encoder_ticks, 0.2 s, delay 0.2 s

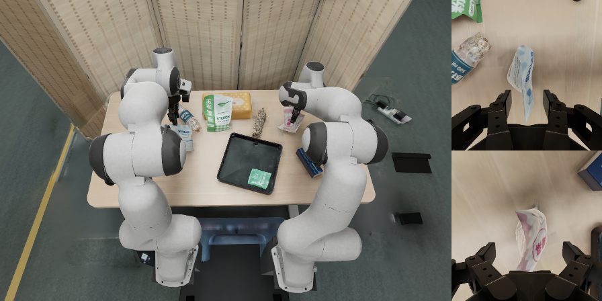R joints -4 26 2 -107 -1 134 63, 638 -280 125, 0 0 -100, -94 33 0, 85. L joints 3 7 2 -117 0 112 48, 517 291 223, -21 -1 -98, -98 -2 21, 40. Camera -147 50 1190, 47 1 -88, 4 -100 1
1999,2349,2073,831,2035,3567,2760,85,2077,2133,2071,718,2047,3325,2597,40

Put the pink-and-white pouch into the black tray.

2003,2354,2069,840,2033,3565,2762,85,2076,2135,2071,722,2051,3323,2589,40
